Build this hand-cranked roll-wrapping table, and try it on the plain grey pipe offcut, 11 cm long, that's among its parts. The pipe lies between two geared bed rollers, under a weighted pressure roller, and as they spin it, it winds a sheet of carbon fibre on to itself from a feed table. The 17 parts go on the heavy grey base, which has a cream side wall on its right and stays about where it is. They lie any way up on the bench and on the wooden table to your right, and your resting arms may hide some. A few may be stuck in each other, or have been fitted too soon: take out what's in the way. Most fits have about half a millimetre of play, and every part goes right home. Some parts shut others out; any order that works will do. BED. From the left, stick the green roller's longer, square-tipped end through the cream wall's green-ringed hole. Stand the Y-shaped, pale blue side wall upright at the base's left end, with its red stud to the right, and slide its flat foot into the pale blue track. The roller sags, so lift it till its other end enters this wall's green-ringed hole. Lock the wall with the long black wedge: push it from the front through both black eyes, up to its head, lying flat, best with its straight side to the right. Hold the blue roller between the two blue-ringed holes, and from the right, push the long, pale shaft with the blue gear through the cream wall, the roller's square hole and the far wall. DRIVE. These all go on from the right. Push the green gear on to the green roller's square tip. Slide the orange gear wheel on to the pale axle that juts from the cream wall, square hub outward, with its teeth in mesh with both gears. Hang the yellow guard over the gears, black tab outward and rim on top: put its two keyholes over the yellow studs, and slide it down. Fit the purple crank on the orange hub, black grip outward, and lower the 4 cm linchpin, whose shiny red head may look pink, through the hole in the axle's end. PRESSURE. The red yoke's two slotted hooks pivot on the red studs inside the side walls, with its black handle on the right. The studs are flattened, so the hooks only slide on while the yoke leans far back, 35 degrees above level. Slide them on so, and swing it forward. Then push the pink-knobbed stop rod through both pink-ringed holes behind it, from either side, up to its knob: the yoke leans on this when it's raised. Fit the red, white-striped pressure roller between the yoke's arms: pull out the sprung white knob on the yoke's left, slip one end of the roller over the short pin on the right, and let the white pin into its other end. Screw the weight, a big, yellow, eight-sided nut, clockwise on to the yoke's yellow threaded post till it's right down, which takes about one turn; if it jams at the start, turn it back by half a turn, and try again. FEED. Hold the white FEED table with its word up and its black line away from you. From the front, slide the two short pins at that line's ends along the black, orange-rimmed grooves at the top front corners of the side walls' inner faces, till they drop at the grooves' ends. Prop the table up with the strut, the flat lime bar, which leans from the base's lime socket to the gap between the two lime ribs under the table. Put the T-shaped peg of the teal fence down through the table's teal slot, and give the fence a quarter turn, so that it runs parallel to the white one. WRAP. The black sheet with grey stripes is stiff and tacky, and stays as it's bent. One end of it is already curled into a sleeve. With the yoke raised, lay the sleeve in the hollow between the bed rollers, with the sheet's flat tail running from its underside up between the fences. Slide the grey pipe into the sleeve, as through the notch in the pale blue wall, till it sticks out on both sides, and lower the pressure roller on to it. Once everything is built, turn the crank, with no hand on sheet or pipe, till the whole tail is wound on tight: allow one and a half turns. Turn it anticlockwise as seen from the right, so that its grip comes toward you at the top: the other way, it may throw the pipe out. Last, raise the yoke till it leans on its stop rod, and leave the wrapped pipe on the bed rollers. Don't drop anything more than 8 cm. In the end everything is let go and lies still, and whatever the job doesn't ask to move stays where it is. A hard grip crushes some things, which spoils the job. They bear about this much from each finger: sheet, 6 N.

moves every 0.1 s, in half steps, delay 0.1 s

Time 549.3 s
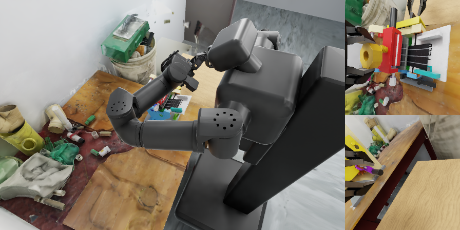C554 R508736471433559455573562472033e616668474 L488690424456588520468505405052e468637339

L502492514499506508490
Re502522482 L505498511496506504490
Re502524480 L508498513496504504490
L506498513498504504490e506466521
L503498510e504462518
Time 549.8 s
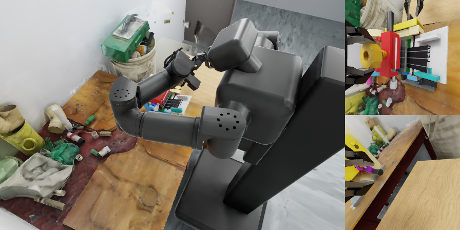C554 R508736471433559455573562471033e617670473 L489690427453586519464502407052e469631345

L498494504
hold
hold
L502498502
L502498502
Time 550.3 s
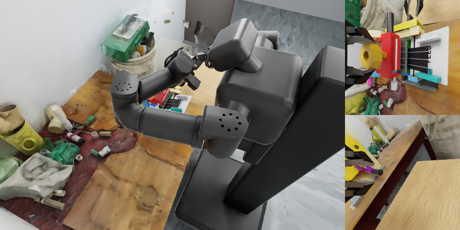C554 R508736472433559455573562472033e617670472 L489689427452586520464501407052e469627346

hold
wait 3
L502506502498500500490
L502514504496500502490
L500514502
L498512500
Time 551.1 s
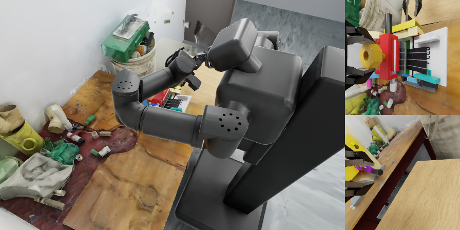C554 R508736471433559455573562472033e617670472 L490691428452586519463500407052e470627348

L496510500e503486506
L496512500e503484506
L496510498
L498512498
L500514498
